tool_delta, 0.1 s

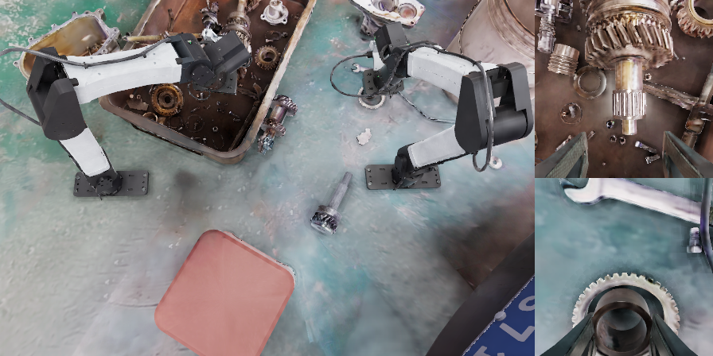R 299 862 504, -3 97 24, 99 0 11, 38. L -127 770 480, 4 89 45, 99 2 -11, 54. Camera 894, -1 96 27, 100 1 0

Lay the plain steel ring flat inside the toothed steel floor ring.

R491501505500497500493 L500500500500500500501
